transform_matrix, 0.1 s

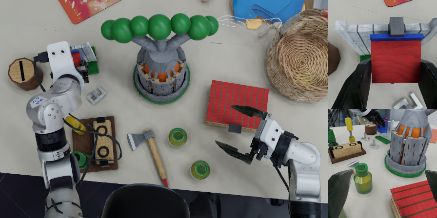R 260 -141 138, 36 92 -15, 93 -37 -2, 82. L 398 229 88, 68 17 -71, 27 -96 2, 44. Camera 96 -14 917, 24 2 -97, 7 -100 0
right matrix: 0.072 0.928 0.364 0.260 0.134 -0.371 0.919 -0.141 0.988 -0.018 -0.151 0.138; gripper: 0.082
left matrix: 0.679 0.270 0.683 0.398 0.207 -0.963 0.175 0.229 0.705 0.023 -0.709 0.088; gripper: 0.044

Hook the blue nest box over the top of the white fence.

right matrix: 0.071 0.928 0.365 0.259 0.134 -0.372 0.919 -0.141 0.988 -0.017 -0.151 0.138
left matrix: 0.674 0.280 0.684 0.400 0.205 -0.960 0.191 0.232 0.710 0.011 -0.704 0.089; gripper: 0.031
